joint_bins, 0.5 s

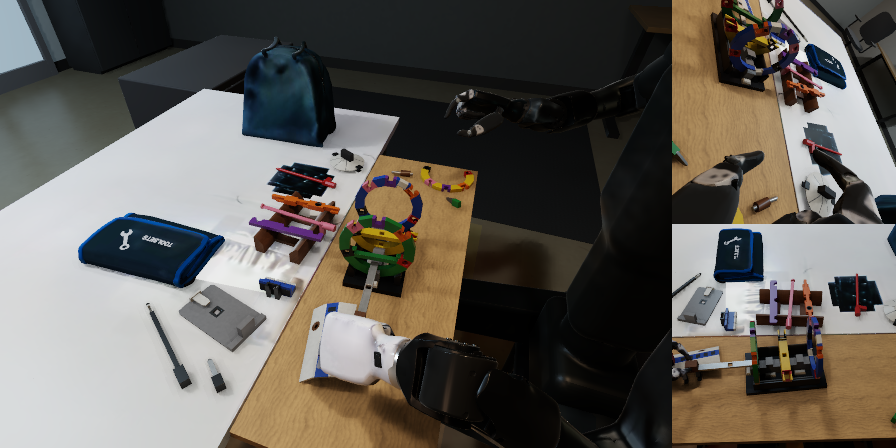R joints 5 -62 20 -32 -1 5 -29, 361 -260 180, 58 67 -45, 71 -16 68, 40, tips 9 87 177, 9 147 190, -6 89 119, -24 94 123, -44 99 121. L joints -13 25 12 -18 33 22 -57, 419 242 60, 9 -70 -71, 99 12 1, 17, tips -13 104 175, -12 146 178, 3 103 116, 23 104 115, 41 111 118. Camera 312 608 570, 28 -72 -63, -93 -36 0

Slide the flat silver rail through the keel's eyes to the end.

128 128 128 128 128 128 128 138 128 128 128 128 128 128 128 128 128 128 128 128 128 128 128 125 116 131 125 141 127 119 0 128 128 128 128 128 128 128 128 128 128 128 128 128 128 128
